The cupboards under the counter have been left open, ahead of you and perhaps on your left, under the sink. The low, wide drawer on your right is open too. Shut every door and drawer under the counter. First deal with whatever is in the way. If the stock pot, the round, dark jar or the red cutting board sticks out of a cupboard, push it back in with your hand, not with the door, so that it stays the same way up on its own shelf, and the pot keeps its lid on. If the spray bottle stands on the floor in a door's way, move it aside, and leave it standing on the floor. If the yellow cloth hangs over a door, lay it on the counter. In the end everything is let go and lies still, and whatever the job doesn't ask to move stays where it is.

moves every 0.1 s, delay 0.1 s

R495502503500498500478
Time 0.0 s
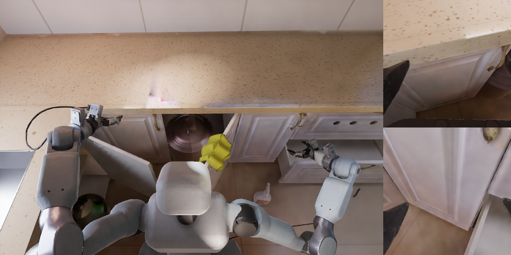C556 R637779405462558572589501546102e622761277 L407703408522555580596500473102e413652259

R489505506500496501478
R476510512500492502475
R466514517499489502486e512476506
R453516519497485502493e516465512
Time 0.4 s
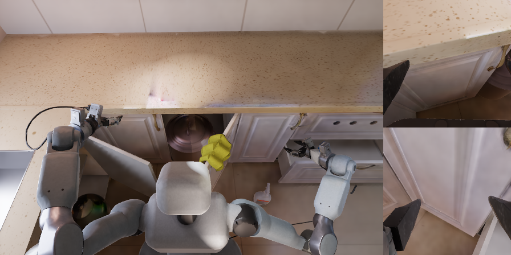C556 R630781408455556569585502553075e623759280 L407703408522555580596500473102e413652259

R446522516495482502500
R441518510493481502500
R440510506492481501500
R439500498489480499500
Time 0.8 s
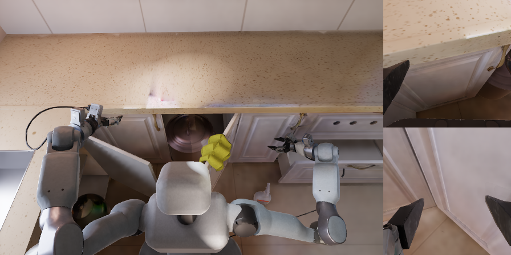C556 R606786414437558552568509573071e629742289 L407703408522555580596500473102e413652259

R440497490486480497500e506415543
R445487484487483494500
R447484478488486492500
R452467477493490493500
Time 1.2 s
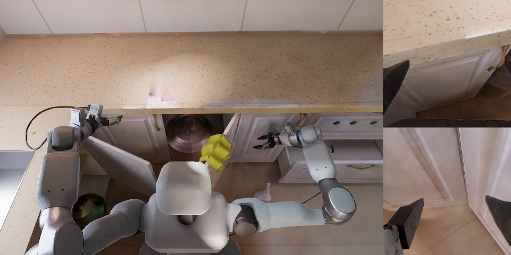C556 R583782409431568524549520585071e631716302 L407703408522555580596500473102e413652259

R458455478498491493500
R464448478502493495500e498487489
R468446477503494496500e498487486
R473446474505496497500
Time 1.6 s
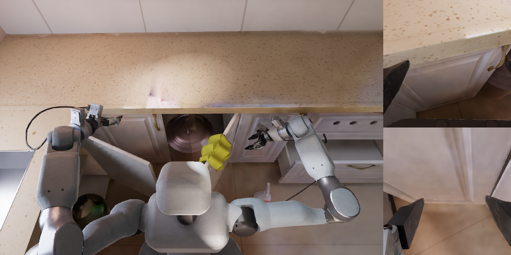C556 R567764399435575514541519589071e630710300 L407703408522555580596500473102e413652259

R475447473506496497500
R474446472507497499500e492473471
R477447470507499499500e486457463
R482450469507501498500
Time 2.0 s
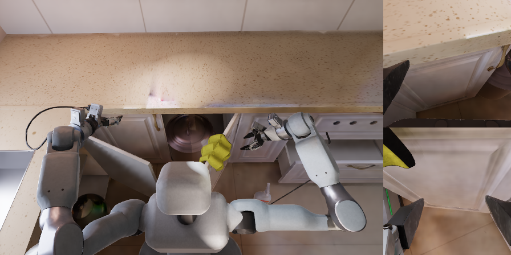C556 R557742387436575516538512592071e628705291 L407703408522555580596500473102e413652259

R480451469506500499500
R479451469506501499500e473461458
R478452469505502499500e467460455
R479457471505503498500
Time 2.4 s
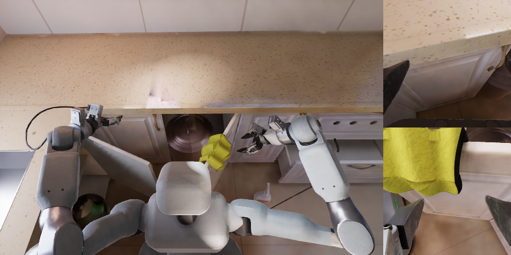C556 R548721374436573523539505592071e620690275 L407703408522555580596500473102e413652259

R479460474504502499500
R484472481503501499500e471478471
R491483489502502499500e474481477
R498493495
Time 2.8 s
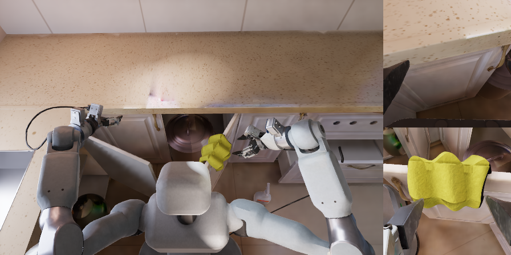C556 R541708365437573528540500591071e610681262 L407703408522555580596500473102e413652259

hold
hold
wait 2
R497506502
R494511504501500501500
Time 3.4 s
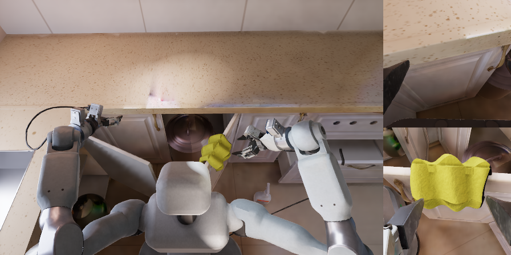C556 R540706364438573529542499591071e606678259 L407703408522555580596500473102e413652259

R488520506e492493495
R482526507501499502500e487488495
R483529508
R483527507
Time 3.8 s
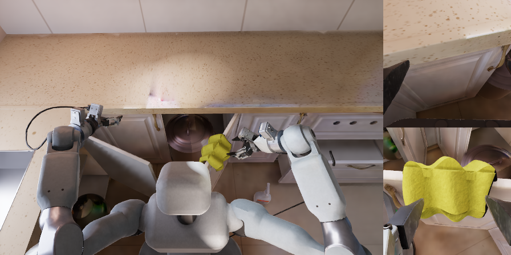C556 R535713367436571531542498591071e604676258 L407703408522555580596500473102e413652259

R484520506e485482502
R486516504e478477499
R492515504
R493513503
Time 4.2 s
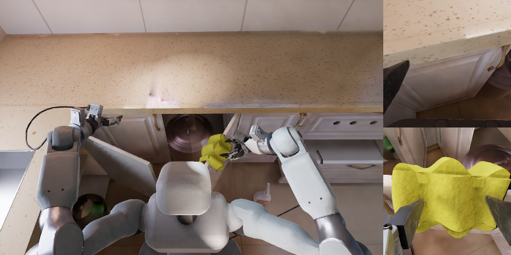C556 R529721369436571531542498591071e600670259 L407703408522555580596500473102e413652259

R495507502500500500460e488489500
R498502501500500500460e488490498
R501503500499501500460
R500504499499501500460
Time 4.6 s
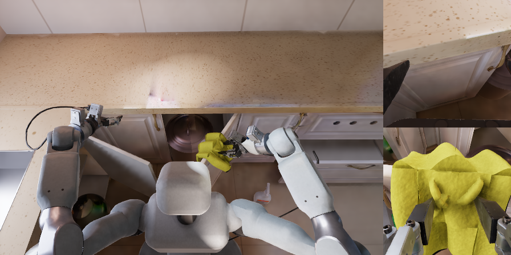C556 R527722370436570531542498591038e597667259 L407703408522555580596500473102e413652259

R500502500499500500469
R500500500500500500484
hold
hold
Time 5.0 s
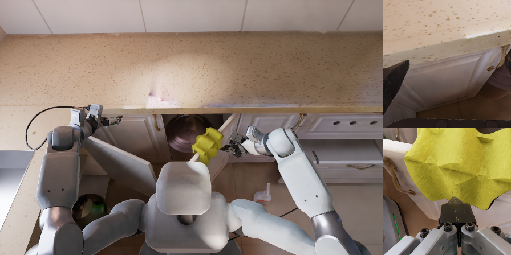C556 R527723370436571531542499591000e597667260 L407703408522555580596500473102e413652259

hold
hold
R500493500
R501485500
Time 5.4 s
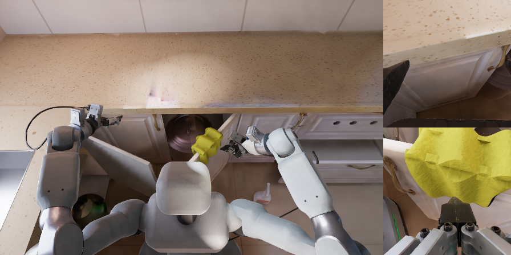C556 R527723370436571531542499591000e596667259 L407703408522555580596500473102e413652259

R501480501e481487497
R500480502e477484497
R502490502
R501497502
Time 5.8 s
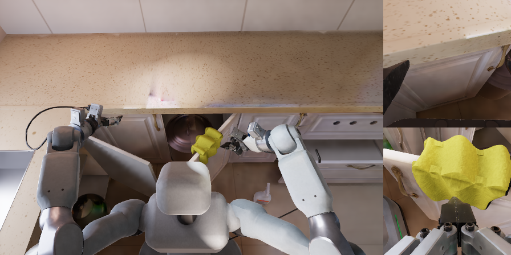C556 R527716370436571531542499591000e591664258 L407703408522555580596500473102e413652259

hold
hold
hold
hold
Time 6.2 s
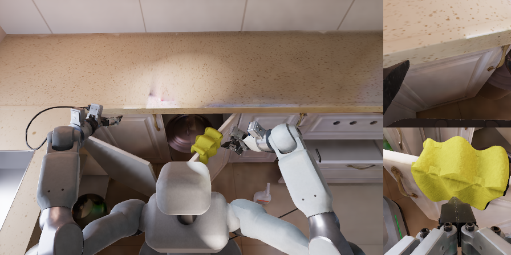C556 R527716370436571531542499591000e590663258 L407703408522555580596500473102e413652259

hold
hold
hold
hold
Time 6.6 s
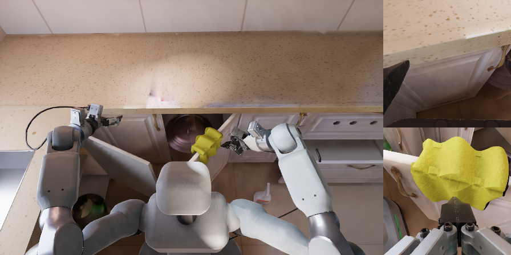C556 R527716370436571531542498591000e590663258 L407703408522555580596500473102e413652259

hold
R500499500501498498522
R500498500503496496522
R499495502507492492540
R498493502510488488527e496495504
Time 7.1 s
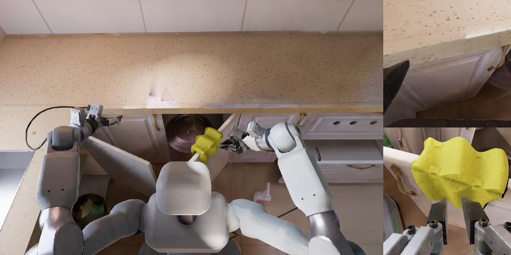C556 R527715370438572530538493592023e590663259 L407703408522555580596500473102e413652259

R496493504511485486538e496493507
R494494505511484484526
R492497507510484484538
R491500508510483484526
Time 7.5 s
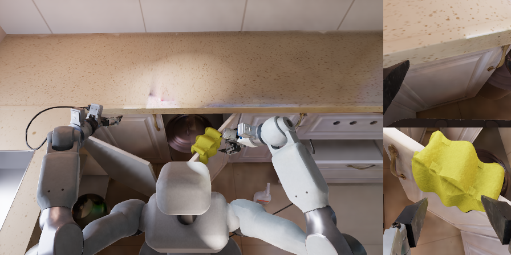C556 R526713372447579530513472595067e588660262 L407703408522555580596500473102e413652259

R491502508509482484524e499491518
R490501507508482484512e498490518
R490500507507482484507
R491500507507482484500
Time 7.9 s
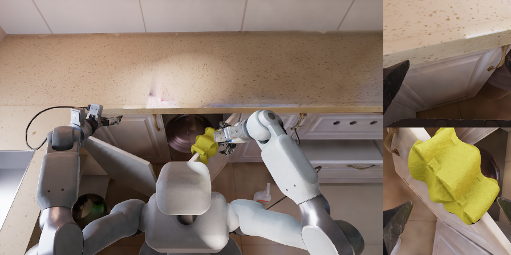C556 R522713375459586529481460590095e586655269 L407703408522555580596500473102e413652259

R491499507506482484500
R491498506505482483500
R491497506504482483500
R490497506503482483500
